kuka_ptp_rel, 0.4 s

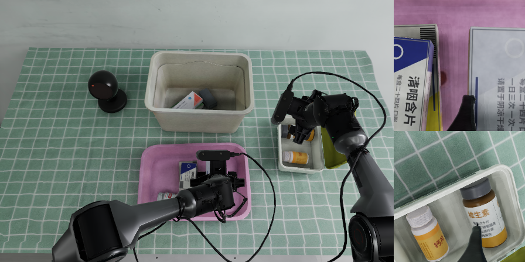R joints 3 96 -78 -4 53 -62, 405 -286 167, 40 -3 -92, 84 -38 38, 57. L joints -64 114 -81 31 51 -82, 267 -58 61, 44 -3 -90, 0 -100 4, 56. Camera 5 -3 862, 46 0 -89, 0 -100 0

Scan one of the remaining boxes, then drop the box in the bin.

R: GRIP(56.9)
L: PTP_REL {A1 7.81, A2 -11.57, A3 12.26, A4 -1.60, A5 -11.07, A6 1.58}
L: GRIP(51.6)
